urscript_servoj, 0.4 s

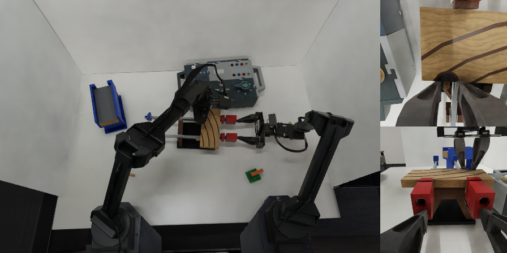R joints -17 48 25 -101 -92 15, 353 -179 93, 8 100 0, 100 -8 1, 66. L joints -38 39 -20 0 70 58, 416 -18 117, 1 -1 -100, -99 11 -1, 16. Camera -20 32 1017, 39 -1 -92, -4 -100 -1
servoj([-0.2967, 0.8366, 0.4439, -1.7613, -1.6062, 0.2677]) # right
rq_move(4) # right
servoj([-0.6592, 0.6727, -0.3504, 0.0030, 1.2302, 1.0137]) # left
rq_move(195) # left

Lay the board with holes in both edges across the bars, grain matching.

rq_move(0) # right
servoj([-0.6256, 0.6050, -0.3276, 0.0017, 1.2585, 0.9760]) # left
rq_move(101) # left
